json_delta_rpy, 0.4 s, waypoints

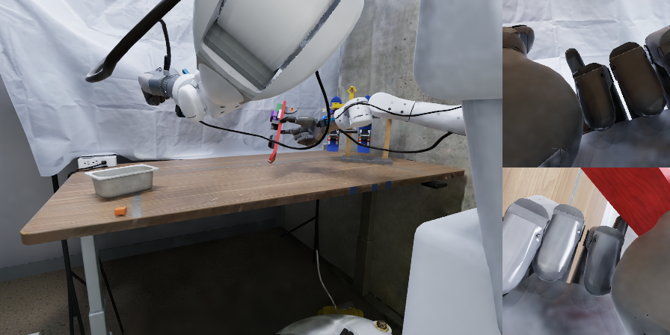R 578 -4 175, 27 96 -10, -68 26 69, 49, tips -75 -136 221, -74 -198 222, -31 -144 124, -10 -148 122, 4 -150 111. L 485 412 260, 83 -12 -54, 44 74 51, 34, tips -53 139 227, -50 183 227, -23 143 133, -3 147 129, 11 154 117. Camera -321 512 228, 90 -39 -20, -40 -92 0

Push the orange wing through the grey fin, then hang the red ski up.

{"right": {"position": {"x": 1.3, "y": 28.2, "z": -31.8}, "rotation": {"roll": 1.5, "pitch": 6.8, "yaw": -4.5}, "grip": 0.04, "thumb": {"thumb_x": -0.2, "thumb_y": 0.3, "thumb_z": 0.0}, "index": {"index_x": 0.2, "index_y": 0.4, "index_z": 0.0}}, "left": {"position": {"x": -15.5, "y": 29.9, "z": -41.0}, "rotation": {"roll": -5.7, "pitch": 5.0, "yaw": 5.2}, "grip": 0.38, "index": {"index_x": 0.1, "index_y": -0.2, "index_z": -0.1}, "middle": {"middle_x": 0.0, "middle_y": 0.0, "middle_z": -0.1}}}
